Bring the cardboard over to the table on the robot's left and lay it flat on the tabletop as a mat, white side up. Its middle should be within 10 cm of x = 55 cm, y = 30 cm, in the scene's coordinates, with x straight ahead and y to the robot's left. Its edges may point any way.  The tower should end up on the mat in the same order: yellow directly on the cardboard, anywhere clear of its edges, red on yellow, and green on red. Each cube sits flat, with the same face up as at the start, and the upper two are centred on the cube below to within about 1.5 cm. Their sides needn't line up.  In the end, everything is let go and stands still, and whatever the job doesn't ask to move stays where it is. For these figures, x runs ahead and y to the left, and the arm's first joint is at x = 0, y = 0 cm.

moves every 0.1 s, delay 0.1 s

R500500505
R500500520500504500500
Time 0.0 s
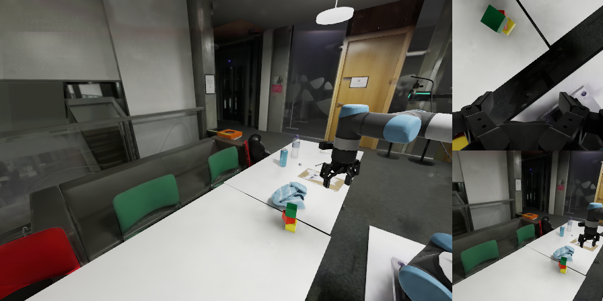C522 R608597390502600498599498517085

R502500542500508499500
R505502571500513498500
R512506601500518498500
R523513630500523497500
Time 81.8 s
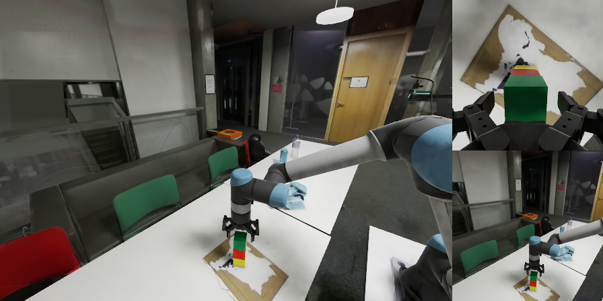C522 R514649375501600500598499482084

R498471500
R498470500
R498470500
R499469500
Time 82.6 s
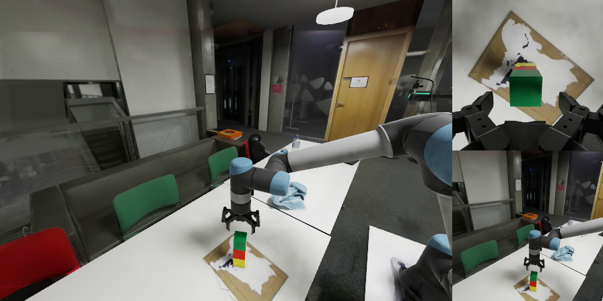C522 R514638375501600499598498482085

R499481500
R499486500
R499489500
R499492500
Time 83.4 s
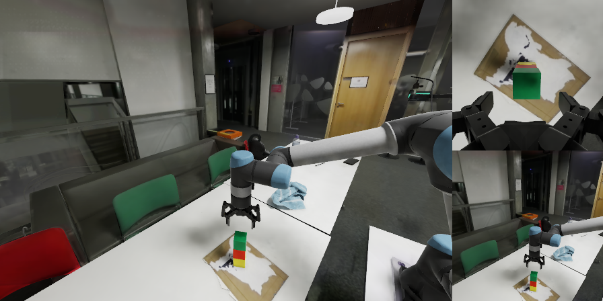C522 R513632375500600500598500482085

R500502499
R500502500
R500502500
R500502500
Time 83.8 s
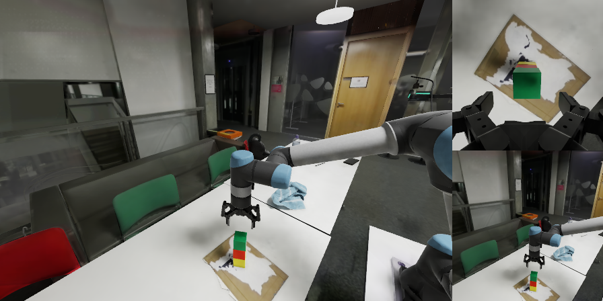C522 R513632375500600500598500482085

R500502500
R500502500
R500502499
R500502499
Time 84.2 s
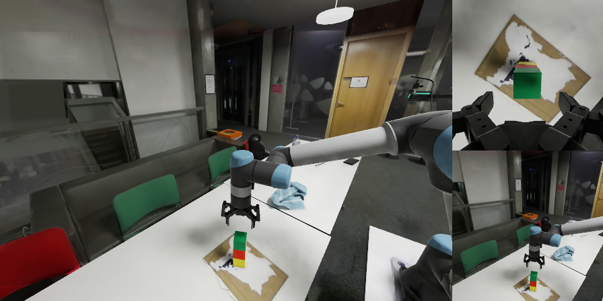C522 R513632375500600500598500482085

hold
hold
hold
hold
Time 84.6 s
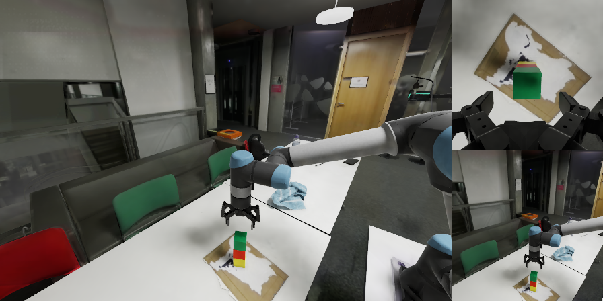C522 R513632374500600500598500482085

done
